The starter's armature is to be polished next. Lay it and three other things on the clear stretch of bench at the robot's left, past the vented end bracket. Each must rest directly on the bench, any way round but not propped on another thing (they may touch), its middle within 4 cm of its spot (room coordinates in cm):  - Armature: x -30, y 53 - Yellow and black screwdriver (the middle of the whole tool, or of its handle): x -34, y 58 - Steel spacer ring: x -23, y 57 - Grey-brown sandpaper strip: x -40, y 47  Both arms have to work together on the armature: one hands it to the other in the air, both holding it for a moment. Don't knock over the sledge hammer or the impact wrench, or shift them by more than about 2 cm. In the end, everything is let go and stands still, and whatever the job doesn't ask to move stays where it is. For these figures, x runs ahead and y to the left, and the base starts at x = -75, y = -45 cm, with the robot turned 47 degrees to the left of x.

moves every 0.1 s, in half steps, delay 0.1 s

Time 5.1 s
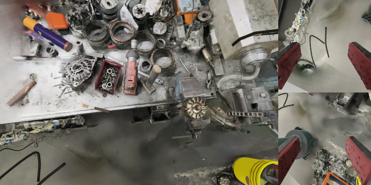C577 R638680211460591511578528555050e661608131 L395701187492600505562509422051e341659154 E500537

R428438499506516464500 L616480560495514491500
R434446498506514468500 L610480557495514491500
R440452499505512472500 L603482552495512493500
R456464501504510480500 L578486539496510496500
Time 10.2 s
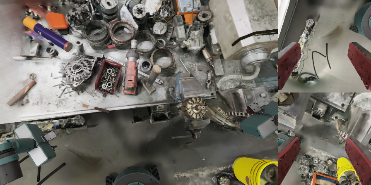C577 R607665268489598518585500552050e632588184 L415695241501600500561500421051e355648207 E500537

B518496505
B518496505
B518495505
B518495506
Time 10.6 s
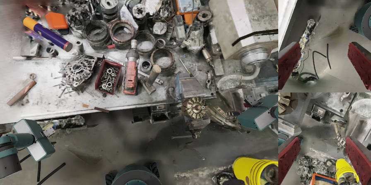C577 R605665274489598518585500553050e631588190 L413695245501600500562500422051e354648210 E500537

B518495506
B518495505
B518495505
B518495505
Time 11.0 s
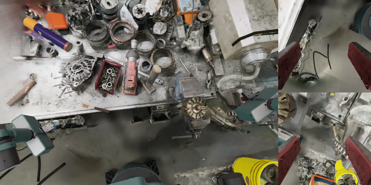C577 R604665280489598518584500554050e630588197 L412695249501600500563500422051e353648213 E500537

B518495506
B518495506
B518495505
B518495505
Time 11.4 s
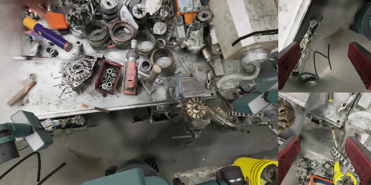C577 R602665286489598518583500555050e629588203 L410695253501600500564500423051e352648217 E500537

B518495505
B518495505
B518495506
B518495505
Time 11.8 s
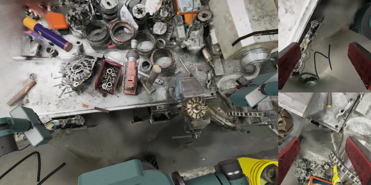C577 R600665292489598518583500556050e628588209 L409695257501600500565500424051e351648220 E500537

B518496505
B518496506
B518495506
B518495505
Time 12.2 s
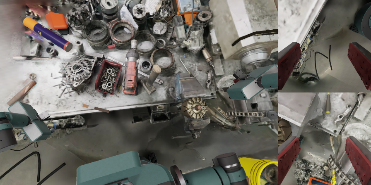C577 R598665298489598517582500557050e627588215 L407695261501600500566500424051e350648223 E500537

B518495505
B518495505
B518495505
B518495506
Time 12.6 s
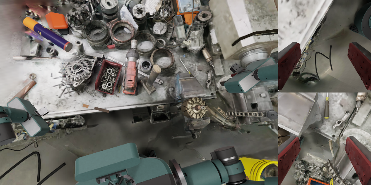C577 R596665304488598517582500558050e626588221 L406695265501600500566500425051e349648227 E500537

B518495506
B518495505
B518495505
B518495505
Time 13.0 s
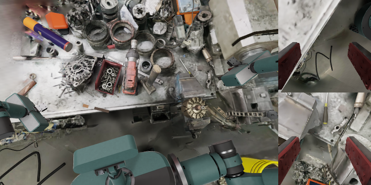C577 R594665310488598517581500559050e625588228 L404695269501600500567500426051e348648230 E500537

B518495505
B518495505
B518495506
B518495506
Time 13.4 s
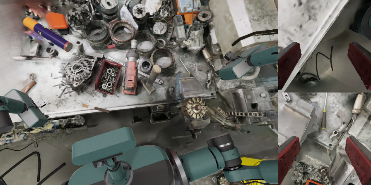C577 R592665316488598517580500559050e623588234 L402695273501600500568500427051e346648233 E500537

B518495505
B518495505
B518495505
B518495505
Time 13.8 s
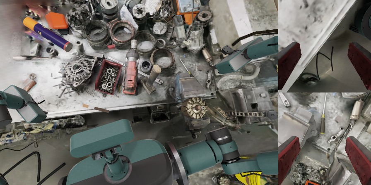C577 R590665322488598517580500560050e622588240 L401695277501600500569500427051e345648236 E500537

B518495506
B518495506
B518495505
B518496505
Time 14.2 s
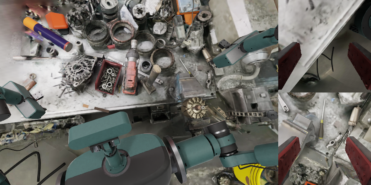C577 R588665328488598517579500561050e621588246 L399695280501600500569500428051e344648239 E500537

B513497504
B508498502
hold
hold
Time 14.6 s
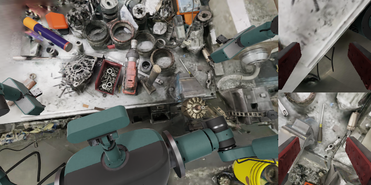C577 R586665331488598517579500562050e620588250 L398695283501600500570500428051e343648242 E500540

E500567
E500567
E500524
hold
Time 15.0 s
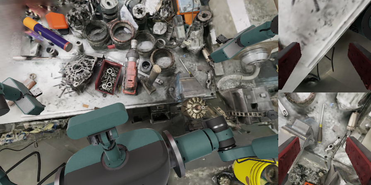C577 R586665331488598517579500562050e620588250 L398695283501600500570500428051e343648242 E500550

hold
R504518506501504492492 L525508500500510500494
R509536510499508483492 L549516500500522500494
R518558515499512472500 L581526498500538500500
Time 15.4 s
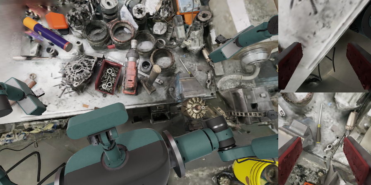C577 R587669332494598517581495559043e614586253 L403697283501600501564500423047e347648245 E500550

R522574522500518464500 L604532497500550500500
R524584523499520460500 L615536497499554502500
R526588524500520456500 L617536498499554502500
R526588524500520456500 L619536498500554500500
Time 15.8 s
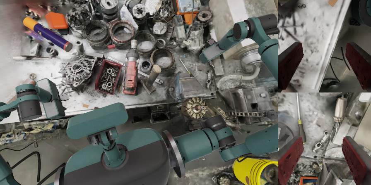C577 R592687338525595516584470546042e593584265 L427704282500600500528500404046e362648255 E500550

R526588524498520455500 L620538496500554500500
R523582520497518459500 L615536497500552500500
R521576520500516462500 L611534498500550500500
R516558514499512472500 L584526497500538500500
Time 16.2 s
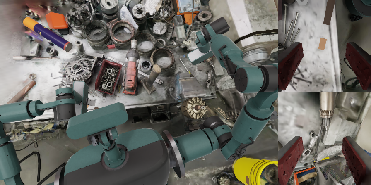C577 R598704343555583510577445533042e566590283 L452712282500600500488500401046e380650263 E500550

R511538510498508480500 L556518496500526500500
R505520504499504489500 L528510499500512500500
R500506500 L507504498
hold
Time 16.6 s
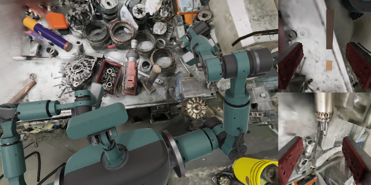C577 R599710344563578507572439531042e555598290 L460714282500600500476500403046e389651265 E500550

hold
R516518503500498500487 L502520494499500502486
R532538505500498500487 L506540487499500502486
R541550503500498500500 L504554489500500500495
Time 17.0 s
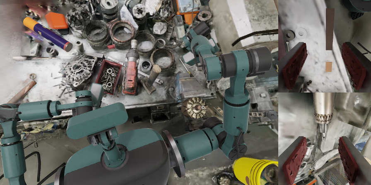C577 R602713345563577508572438532031e555600293 L460718281500600500477500403034e389653266 E500550

R544556507 L502562494
R539550503 L501552496
R533542503 L499538497
R522528503 L500524500
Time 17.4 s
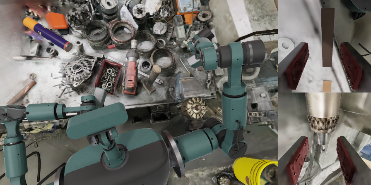C577 R610724346563578509572438532030e557605300 L460729280500600500476500403034e389658266 E500550

R513516500 L500516500
R508512501 L500514500
R508512501 L500512500
R506506500 L500506500
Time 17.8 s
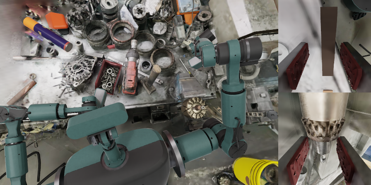C577 R613727346563578508572438532030e558607303 L461732280500600500476500403033e389660266 E500550

L500502500
hold
hold
R500502500500500500470 L500502500500498500467
R502502501500500500470 L500502500500500500467
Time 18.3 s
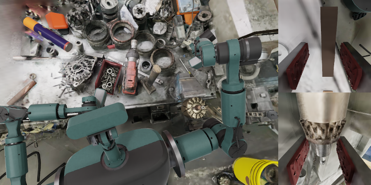C577 R613727346563578509572438532019e558608304 L460732279500600500476500403019e389660266 E500550

R502500501500500500481 L500500500500500500482
R500502500500500500481 L498498499500498500488
R500502500500500500481 L499500502500500500488
L500502500500500500488
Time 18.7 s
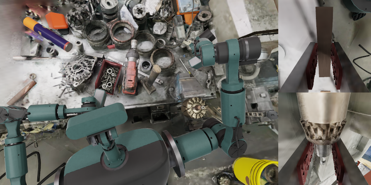C577 R613727346563577509572438532019e558608304 L460732279500600500477500403013e389659266 E500550

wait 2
R496500499499504504490 L497478501
R492500497498510506490 L496456501
R489500496497518509490 L473428497
R483500494495522513490 L451410496500498500490
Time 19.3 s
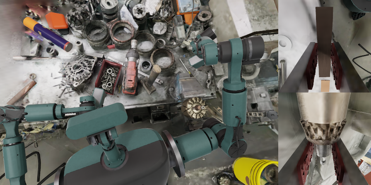C577 R612727346560580503577442527019e561607305 L457723279500600500477500403013e384656264 E500550

R485500495496518511490 L412444497500486500490
R491500495497514508490 L379482496500478500490
R496500499499506504514 L364498496500476500490
R498502499500500500510 L365504494501474498490
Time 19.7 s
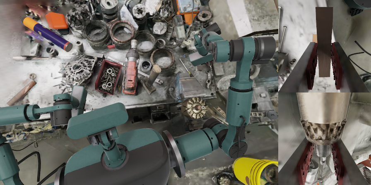C577 R610727345555584495583447520024e566606305 L435716278500600500489500401013e366652257 E500550

R501502498506496502500 L365508494501474498490
R501502498511494504500 L367508495500476500490
R501504498513492505500 L367510495500476500490
R503504499515490505500 L368512495500476500490
